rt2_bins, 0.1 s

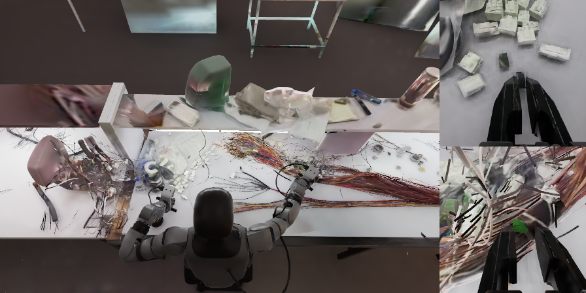R 352 -469 29, 54 -61 -58, -72 -69 6, 20. L 232 217 22, 56 -19 -80, -32 -95 1, 9. Camera -174 0 1085, 56 0 -83, 1 -100 1

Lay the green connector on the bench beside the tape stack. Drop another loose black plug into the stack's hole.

0 125 139 139 128 126 138 255 120 133 139 128 129 133 255
